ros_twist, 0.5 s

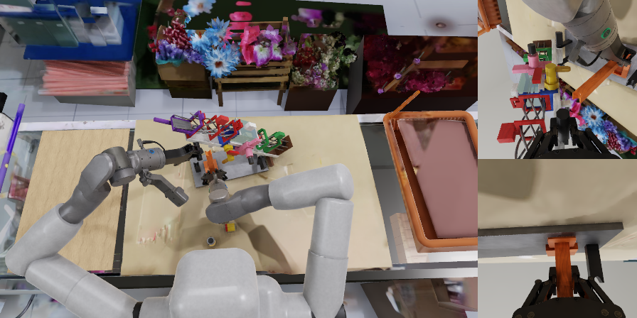R 460 47 57, 68 17 -72, -24 97 0, 19. L 435 73 281, 41 -63 -66, -14 67 -73, 16. Camera 41 -40 1125, 40 -1 -92, -3 -100 -1

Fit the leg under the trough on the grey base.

right_twist: {linear: {x: 0.009, y: 0.001, z: 0.000}, angular: {x: 0.00, y: 0.00, z: 0.00}}
right_gripper: {position: 0.000}
left_twist: {linear: {x: 0.000, y: 0.000, z: 0.000}, angular: {x: 0.00, y: 0.00, z: 0.00}}
left_gripper: {position: 0.000}
